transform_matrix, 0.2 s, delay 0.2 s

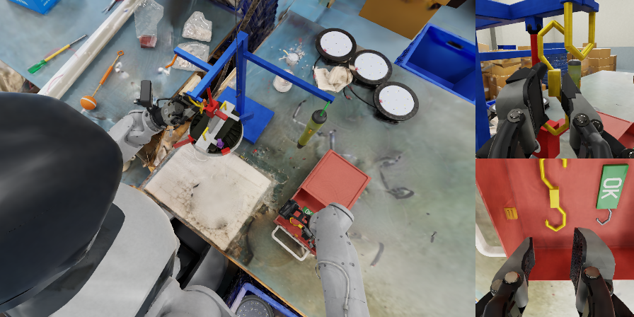R 360 -410 90, 0 -1 -100, 99 -11 0, 33. L 417 91 389, 57 -66 50, -76 -65 2, 11. Camera 190 -218 992, 25 18 -95, 58 -81 0
right matrix: 0.107 0.994 -0.004 0.360 0.994 -0.107 -0.007 -0.410 -0.007 -0.003 -1.000 0.090; gripper: 0.033
left matrix: -0.310 -0.761 0.569 0.417 0.387 -0.648 -0.656 0.091 0.868 0.017 0.496 0.389; gripper: 0.011

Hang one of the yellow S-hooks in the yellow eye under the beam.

right matrix: 0.108 0.994 -0.003 0.360 0.994 -0.109 -0.007 -0.410 -0.007 -0.002 -1.000 0.090
left matrix: -0.310 -0.760 0.570 0.399 0.390 -0.649 -0.653 0.080 0.867 0.020 0.498 0.382; gripper: 0.000
